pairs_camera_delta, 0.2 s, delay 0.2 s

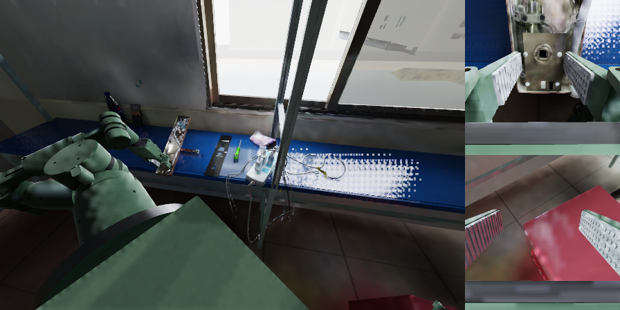R 743 541 527, 53 23 82, 68 46 -57, 85. L -346 50 792, 9 46 88, 99 8 -15, 50. Base. Head 46 40. Camera 575, -1 -77 -64

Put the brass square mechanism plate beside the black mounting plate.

R: position x=+0 y=+0 z=+0 | L: position x=+0 y=+0 z=-2 rotation rx=-0.2 ry=+0.1 rz=-0.2 grip=-2 | head pan=-0.1 tilt=-0.1
